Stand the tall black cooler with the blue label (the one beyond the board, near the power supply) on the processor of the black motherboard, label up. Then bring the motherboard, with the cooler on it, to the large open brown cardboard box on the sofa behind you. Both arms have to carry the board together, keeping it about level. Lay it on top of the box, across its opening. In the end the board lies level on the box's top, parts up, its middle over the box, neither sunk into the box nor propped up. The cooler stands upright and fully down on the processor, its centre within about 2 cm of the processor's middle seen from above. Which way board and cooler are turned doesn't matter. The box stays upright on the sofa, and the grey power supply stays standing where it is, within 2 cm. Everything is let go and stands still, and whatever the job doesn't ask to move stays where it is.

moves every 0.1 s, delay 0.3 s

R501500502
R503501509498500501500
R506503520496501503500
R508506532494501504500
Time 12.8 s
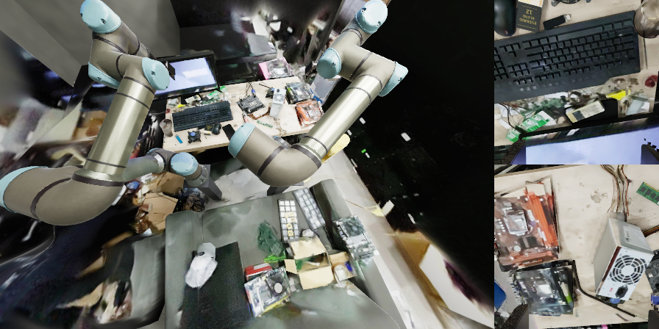C567 R588618420500588547400502496088 L402618414498588548400500496087

R509511543493501504500
R508518555491501504500
R505526565489502504500
R499537574488502504500
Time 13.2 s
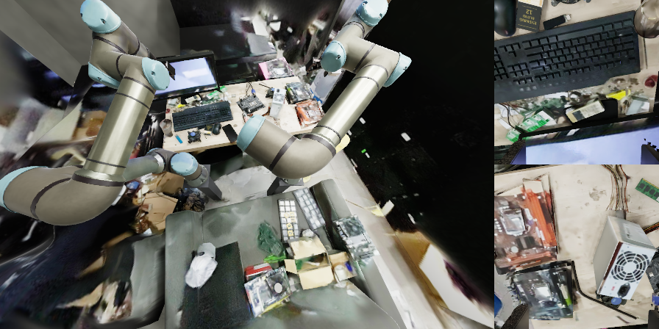C567 R590620427497591542400498497088 L402618414498588548400500496087

R491548580488502503500
R482560584488502502500
R472569583487502500500
R464578579487501499500
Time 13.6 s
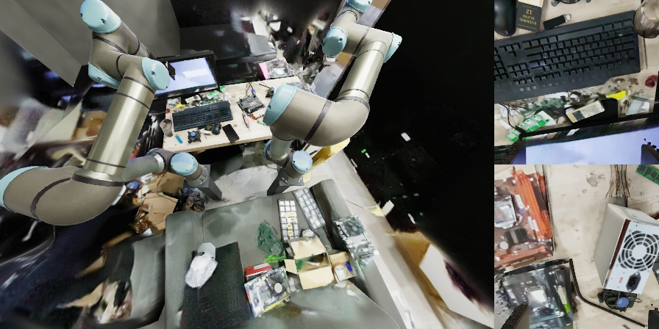C567 R592631451493595530400493499088 L402618414498588548400500496087

R456583572488501498500
R451587564490501497500
R449584553491501496500
R452579541492501496500
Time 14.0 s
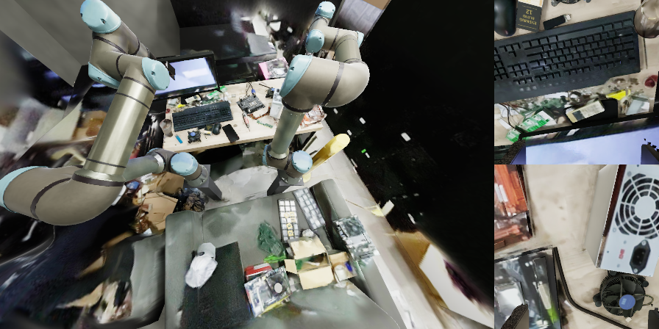C567 R581656480493599514400493503088 L402618414498588548400500496087

R458568530494501496500
R467553521496501497500
R479533512497500498500
R491514506
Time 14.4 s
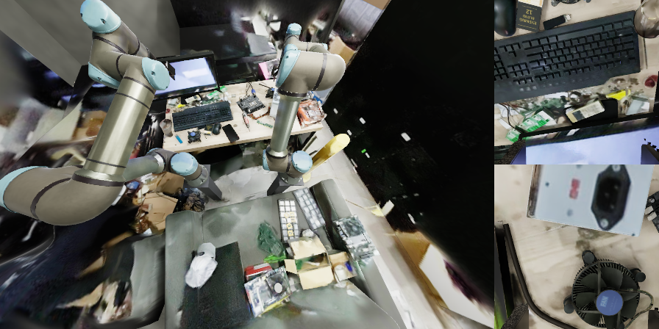C567 R564686498498600503400498504088 L402618414498588548400500496087

R498503501
R500501501
hold
hold
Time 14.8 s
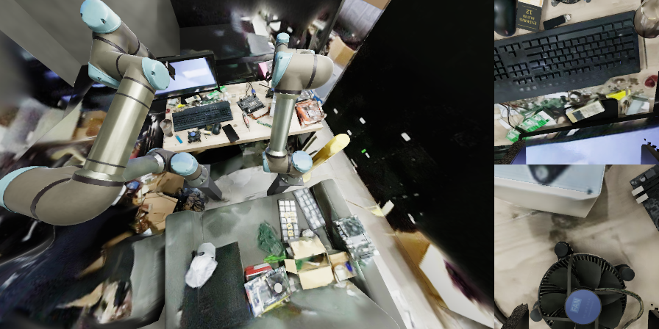C567 R557697503500600500400500505088 L402618414498588548400500496087

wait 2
R500505500500499500500
R501509500500498500500
R501510499500497500500
R501510499500497500500
R502510499
R502510499500497500500
R502508499
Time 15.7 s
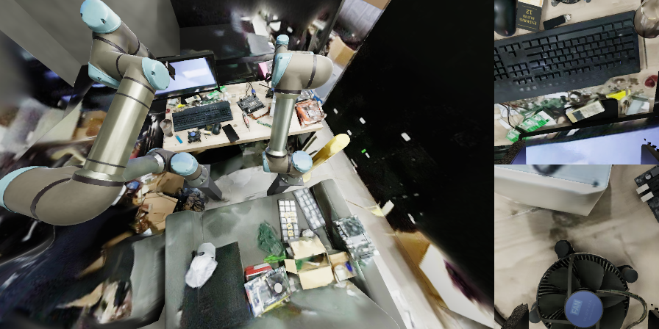C567 R557699503500600500400500502088 L402618414498588548400500496087

R501507499
R501507499
R500507499
R500505499
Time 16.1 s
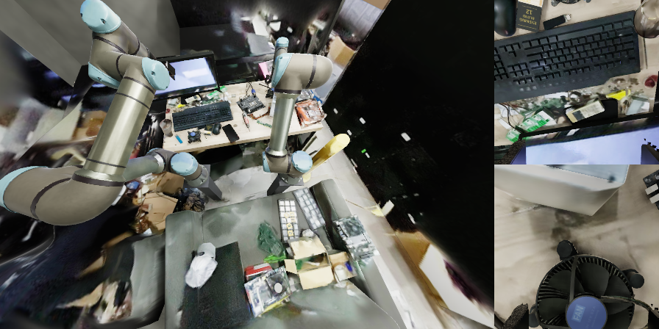C567 R557702503500600500400500499088 L402618414498588548400500496087

R500505499
R500505499
R500505499
R500505500
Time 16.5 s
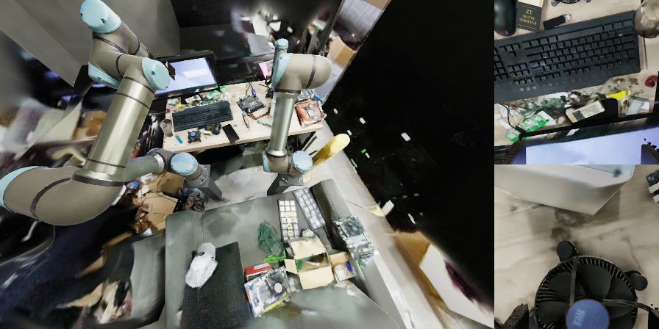C567 R557704503500600500400500499088 L402618414498588548400500496087

R500505499
R500505499
R500504499
R500502500
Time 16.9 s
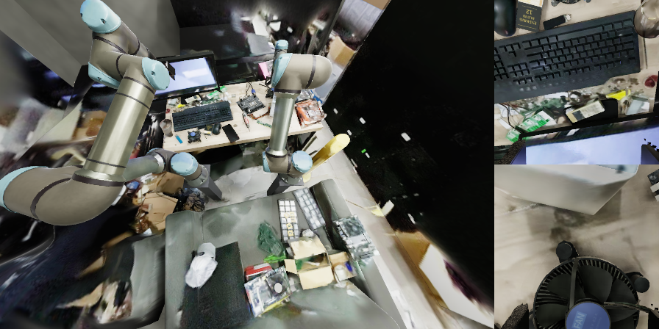C567 R557705503500600500400500499088 L402618414498588548400500496087

R500503500
R500503499
R500504499
R500503499
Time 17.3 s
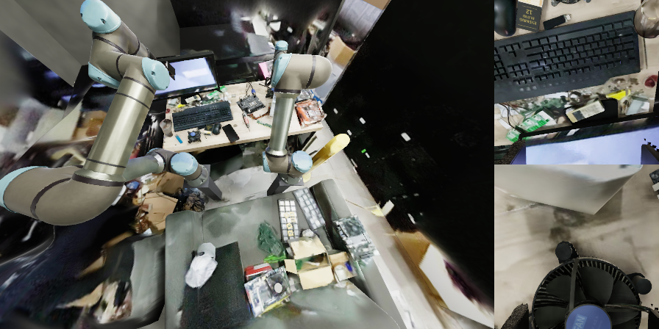C567 R557706503500600500400500499088 L402618414498588548400500496087

R500503500
R500504500
R500504500
R500504499
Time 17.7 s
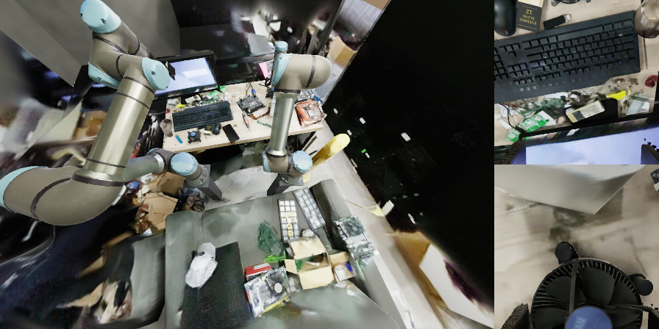C567 R557707503500600500400500499088 L402618414498588548400500496087

R500503499
R500502499
hold
hold
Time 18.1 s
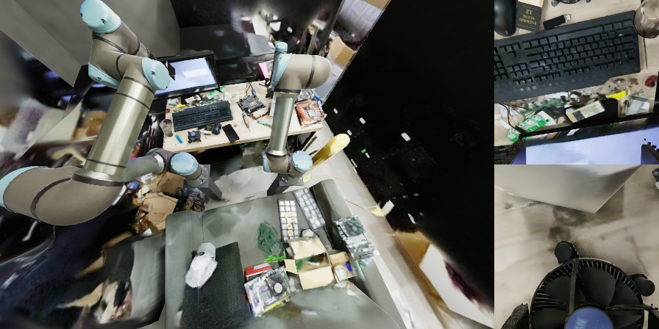C567 R557708503500600500400500499088 L402618414498588548400500496087

R500501499500500500460
R500501499500500500460
R500500500500500500460
R500500500500500500460
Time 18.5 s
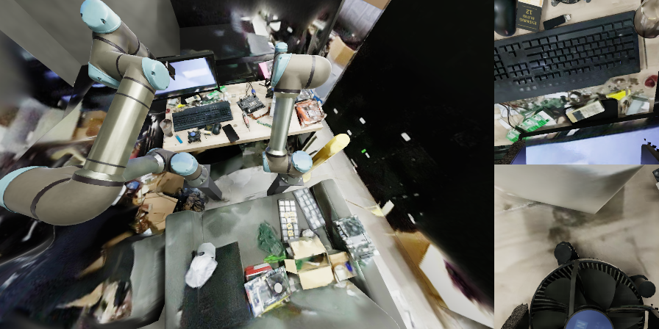C567 R557708503500600500400500499087 L402618414498588548400500496087

R500500499500500500460
R500500500500500500460
hold
hold
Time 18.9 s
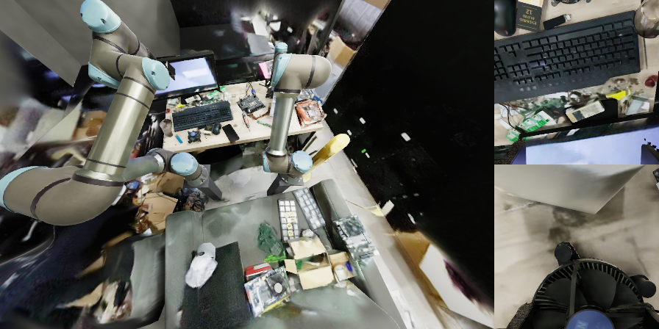C567 R558708503500600500400500499082 L402618414498588548400500496087

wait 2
R499494500
R498489500
R497483501
R497484502
R494486503
R490488503
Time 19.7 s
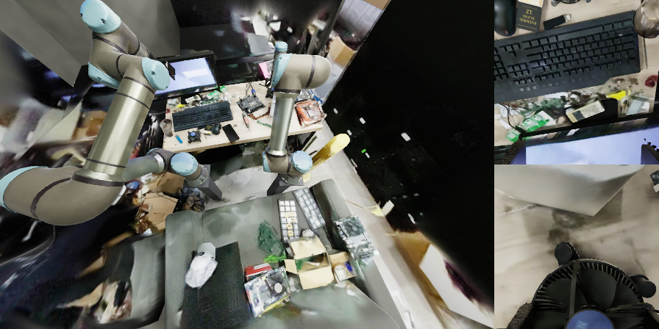C567 R557707502500600499400500499082 L402618414498588548400500496087

R486487504
R486487504
R486488504
R487488504
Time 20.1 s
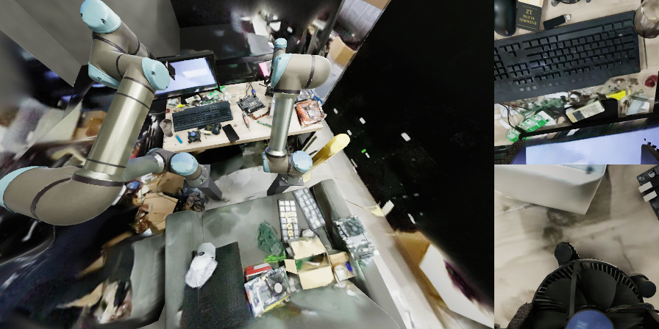C567 R555703503500600499400500499082 L402618414498588548400500496087

R487489503
R492493502
R497498501
hold
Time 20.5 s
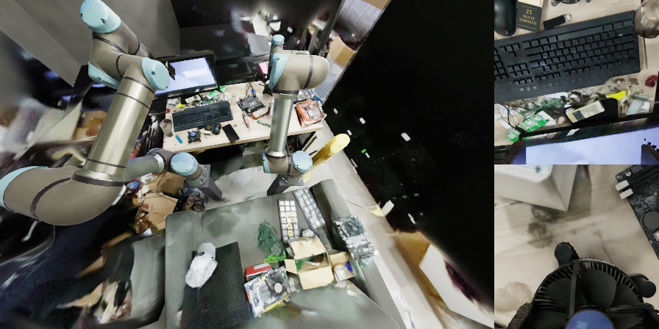C567 R550699504500600500400500499082 L402618414498588548400500496087

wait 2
R497499499500501500490
R490499495500505500490
R480498488500510500490
R470498480500515500490
R463496475501519500490
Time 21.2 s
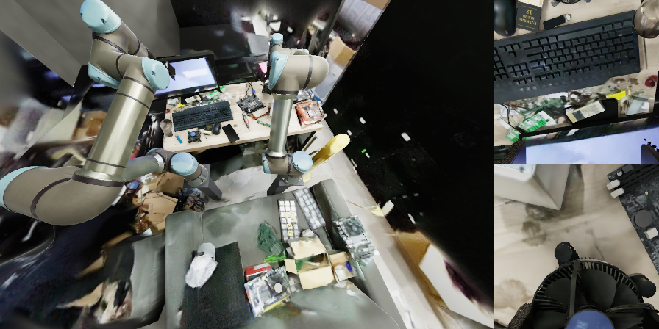C567 R548698504500600500400500500082 L402618414498588548400500496087

R458497471501522500490
R456497468501523500490
R457498465500524500490
R460498465500523500490
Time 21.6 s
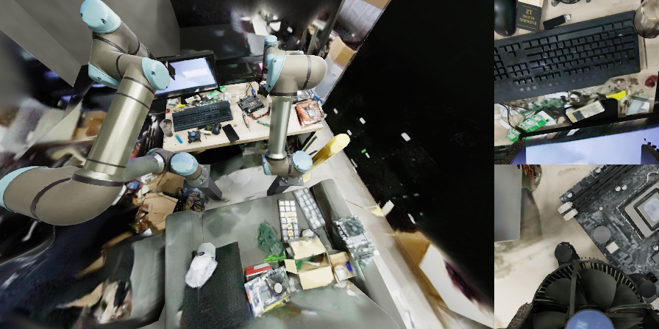C567 R537698498500600500402500520082 L402618414498588548400500496087

R464498467500522500490
R469498471500518500490
R477498477500514500490
R486498485501509500490
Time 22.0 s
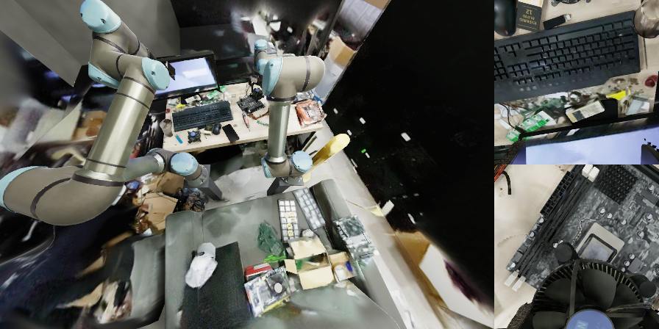C567 R522698485500600500412501547082 L402618414498588548400500496087

R493498493501504500490
R498498497
hold
hold
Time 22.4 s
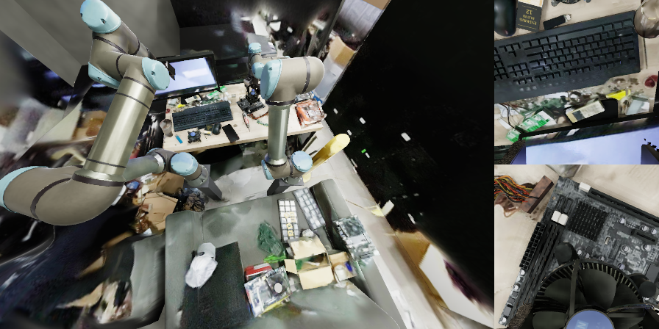C567 R515698478500600500421501561082 L402618414498588548400500496087

hold
hold
hold
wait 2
R501504500
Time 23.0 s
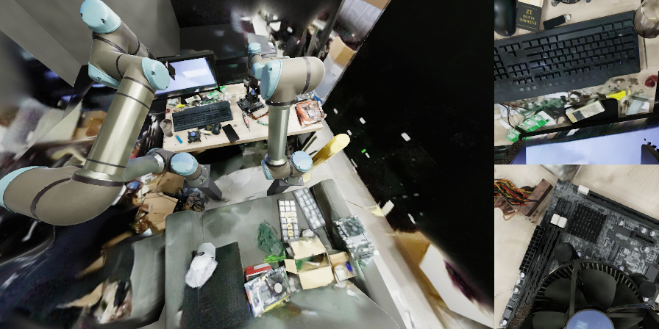C567 R514697478500600500421500561082 L402618414498588548400500496087

R501508500
R502511500
R502512499
R503511499
R502510499
R502507500
R501507500
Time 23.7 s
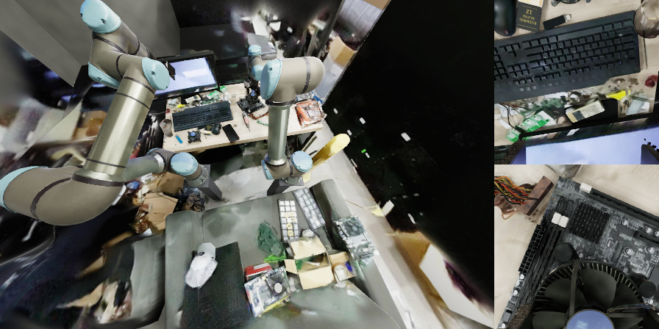C567 R515700477500600500421500561082 L402618414498588548400500496087

R501507501
R500508500
R500507500
R500506500
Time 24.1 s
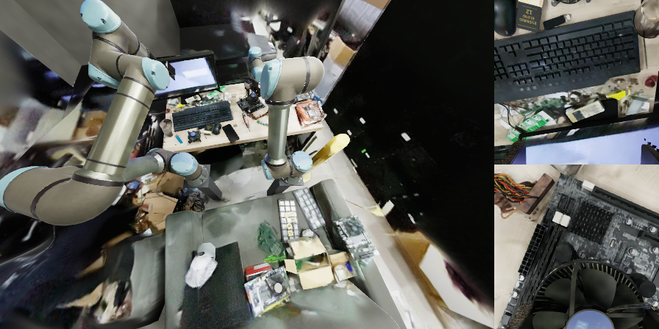C567 R515702477500600500421500561082 L402618414498588548400500496087

R500506500
R500506500
R500506500
R500506500
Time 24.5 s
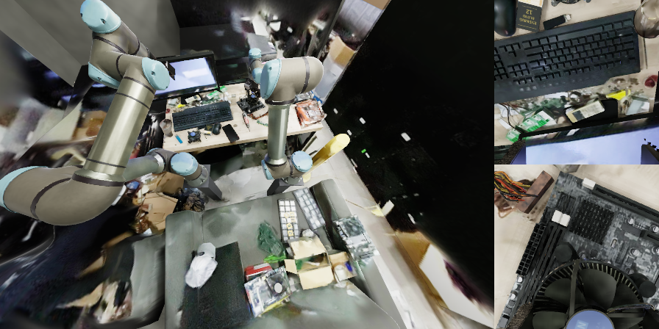C567 R515704477500600500421500561082 L402618414498588548400500496087

R500505500
R500505500
R500505500
R500505500
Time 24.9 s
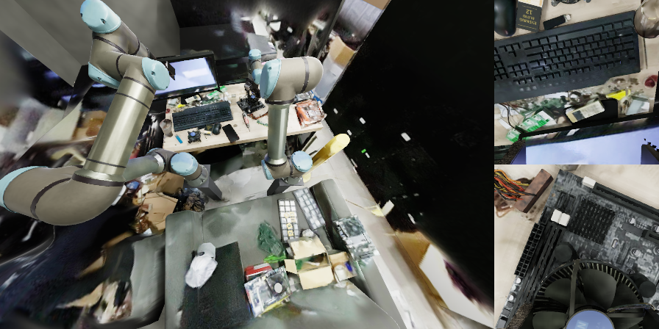C567 R515705477500600500421500561082 L402618414498588548400500496087

R500505500
R500505500
R500505500
R500505500
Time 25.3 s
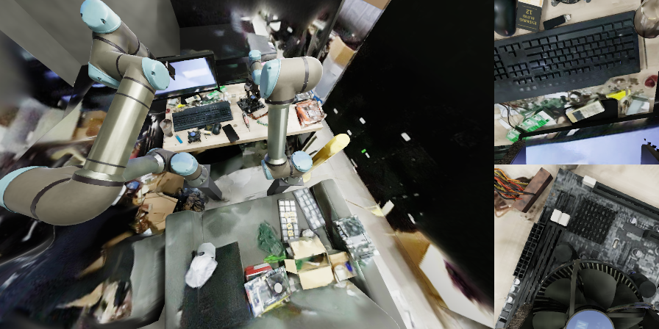C567 R515706477500600500421500561082 L402618414498588548400500496087

R500505500
R500504500
R500503500
R500502500
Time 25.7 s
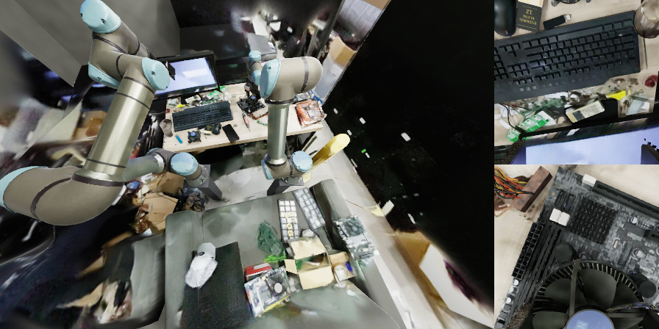C567 R515707477500600500421500561082 L402618414498588548400500496087

R500502500
hold
hold
R500501500500500500514
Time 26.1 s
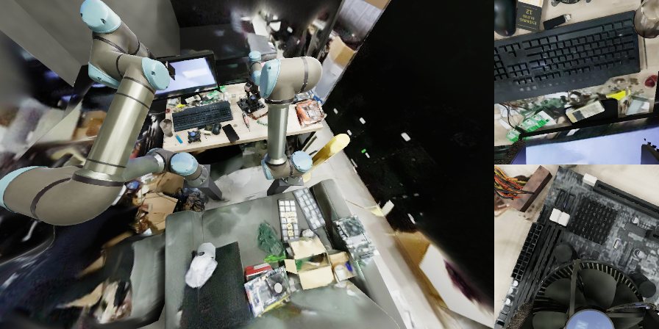C567 R515707477500600500421500561082 L402618414498588548400500496087

R500500500500500500506
R500500500500500500506
hold
R500495500 L500500500500500500460
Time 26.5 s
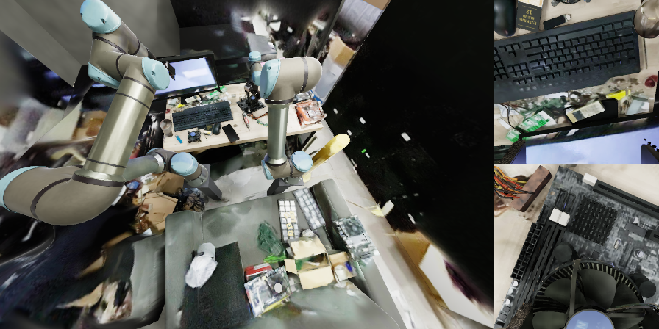C567 R515707477500600500421500561083 L402618414498588548400500496087

R500491500 L500500500500500500460
R500488500 L500500500500500500460
R500487500 L500500500500500500460
R500488500 L500500500500500500472
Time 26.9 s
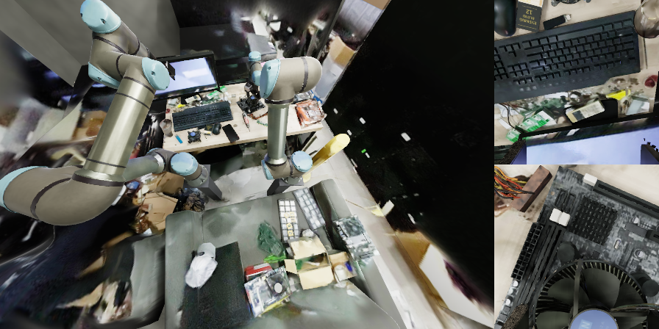C567 R515707477501600500421500561087 L402618414498588548400500496078

R500489501 L500500500500500500479
R500490501 L500500500500500500493
R500490501
R500491501
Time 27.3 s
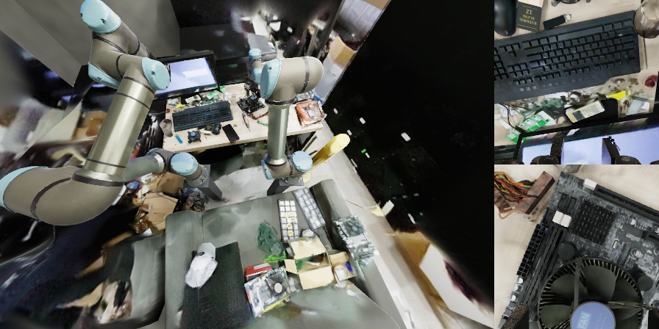C567 R515704477501600500421501561087 L402618414498588548400500496029

R500493501
R500493500500500501460
R500493500500500501460
R500493501500500500460
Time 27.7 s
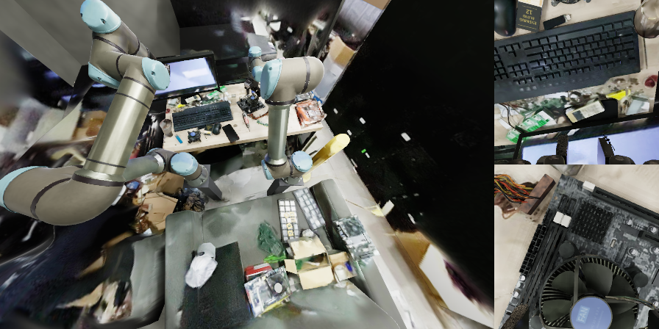C567 R515701477501600500421501561087 L402618414498588548400500496025

R500494501500500500461
R500494501501500500475
R500495500500500500486
R500495500
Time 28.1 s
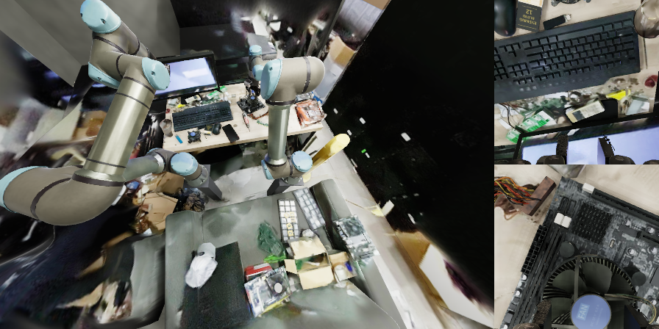C567 R515700477500600499421500561052 L402618414498588548400500496025

R500495500
R499496500
R500495500
R500495500
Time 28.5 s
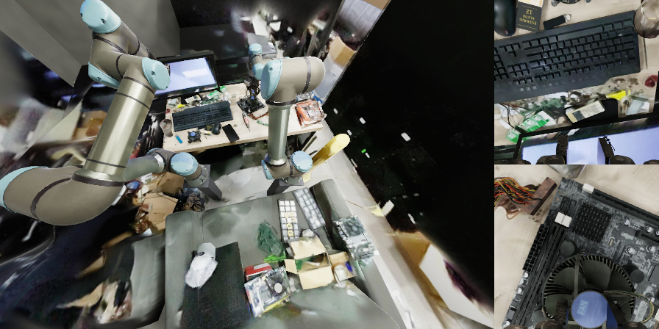C567 R515698477500600499421501561032 L402618414498588548400500496025

R500495501
R500495501
R500495501
R500495500
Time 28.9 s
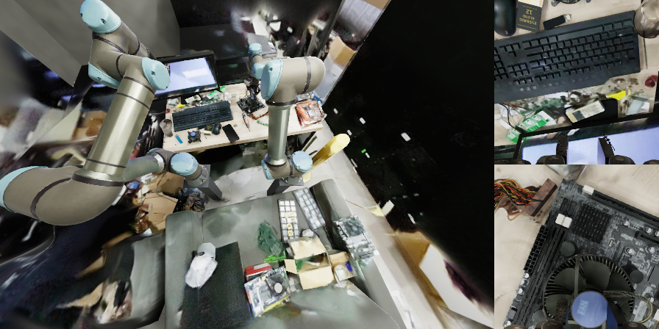C567 R515698477500600499421501561032 L402618414498588548400500496025

R500495500
R500496500
R500497500
R500498501
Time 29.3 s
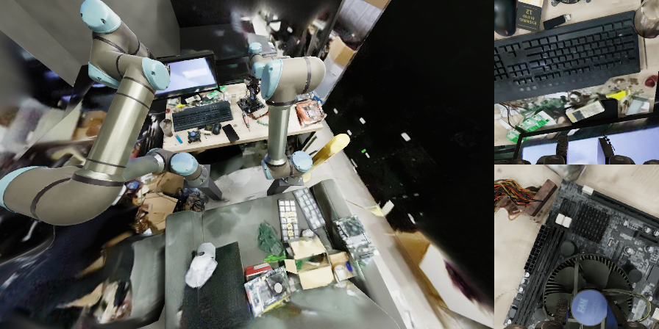C567 R515697477500600499421501561032 L402618414498588548400500496025

R500498501
hold
hold
R499499507500503501500
R498502526500512502500
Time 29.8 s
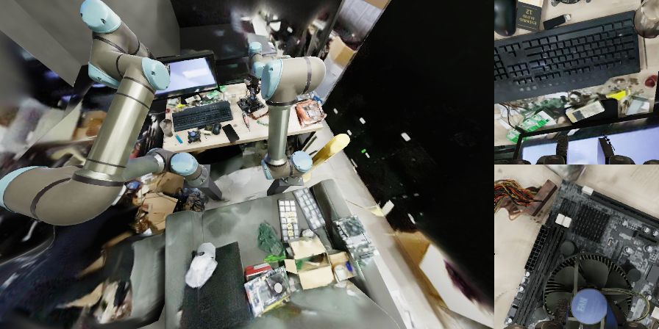C567 R515696477500600499421501561032 L402618414498588548400500496025

R496506547499522503500
R496512559497528503500
R497513555497527503500
R499512539497520502500
R500507518499510501500
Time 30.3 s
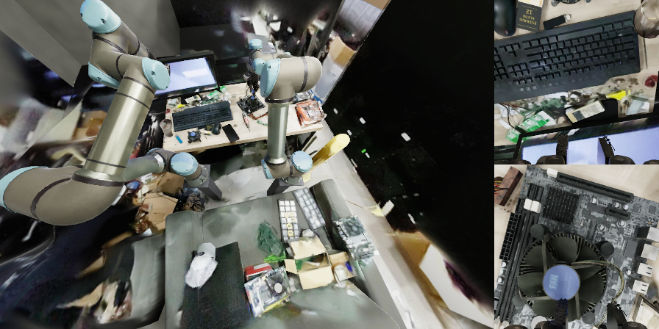C567 R514697488498600499433499574032 L402618414498588548400500496025

R500503504
hold
hold
hold
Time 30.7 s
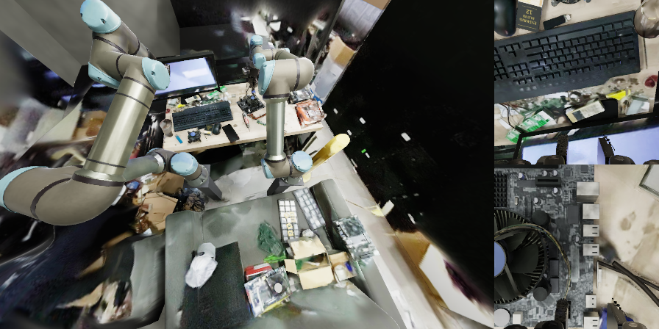C567 R514700501495600497451500587032 L402618414498588548400500496025

L502501503
L510504513498499498500
L521509527496497497500
L534516541493495495500
L545523550492494494500
L556532558490492493500
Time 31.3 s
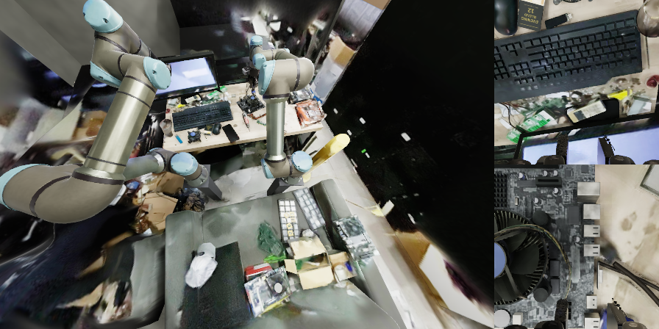C567 R514700501495600497451500587032 L404619416499588547400501495025

L567542562489491493500
L576553564487490494500
L582563561487490495500
L586573555486489496500
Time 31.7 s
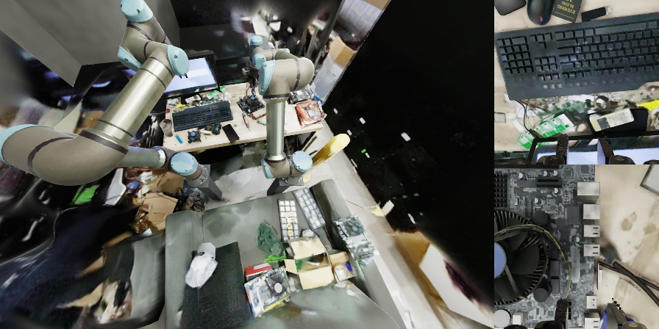C567 R514700501495600497451500587032 L420628434502593537401508486025

L587581547486488497500
L586587538487488499500
L581589529488488500500
L574587519489489501500
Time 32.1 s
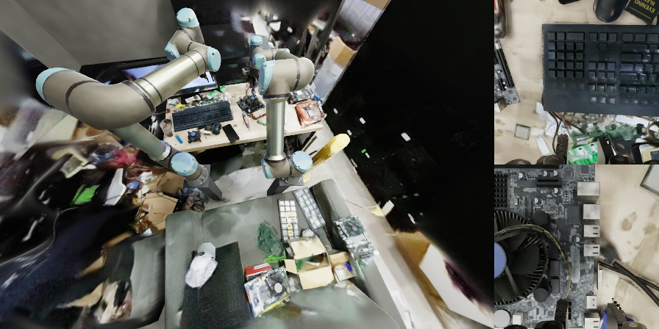C567 R514700501495600497451500587032 L450651456504598521405510472025

L563580511490490501500
L551568505492492502500
L538553502494494502500
L523533500497497501500
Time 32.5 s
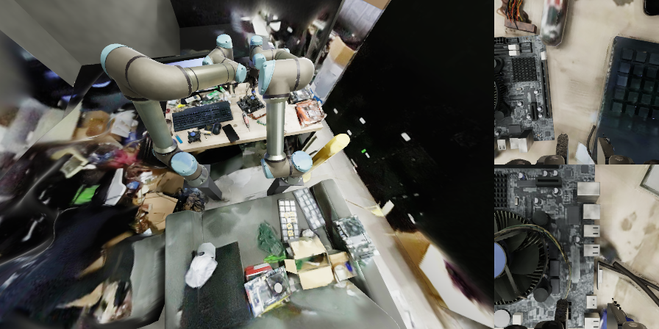C567 R514700501495600497451500587032 L478683466502600507410505457025

L510515500
L503504500
hold
hold
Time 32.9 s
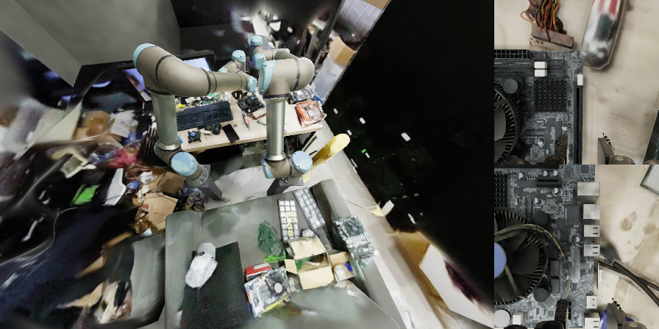C567 R514700501495600497451500587032 L491700466500600500413500451025

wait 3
R500506501 L500506499
R500512501 L500511499
R500516500 L500515498
R500517499 L500514499
R500516500 L500514498
